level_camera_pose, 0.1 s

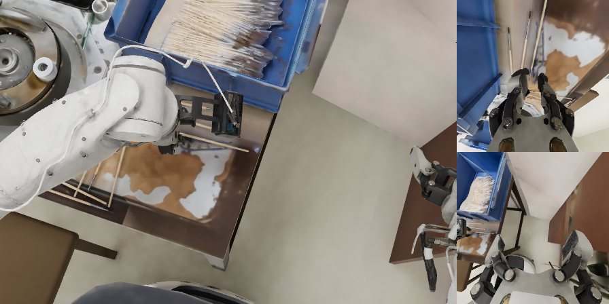R 301 713 167, 13 60 79, 99 2 -17, 120. L -85 938 265, 16 98 11, -5 12 -99, 17. Camera 996, 0 97 24, 100 0 0
R575678292513560579599502483120 L479734316516598511495512401017

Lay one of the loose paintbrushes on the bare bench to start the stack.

L483737316510599508486509401016
